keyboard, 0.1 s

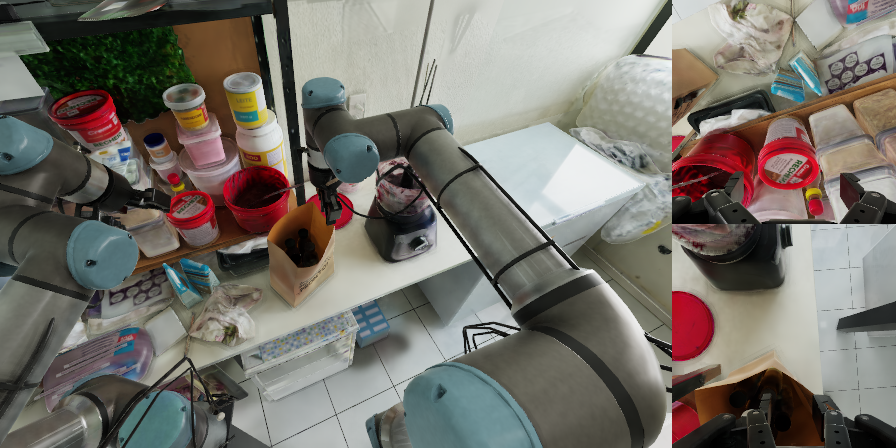R -19 562 506, 1 100 0, 31 0 -95, 42. L -415 496 463, -2 88 47, -100 -1 -3, 87. Camera 907, 0 76 65, 100 0 0

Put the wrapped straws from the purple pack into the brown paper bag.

R> d32 r5 s9
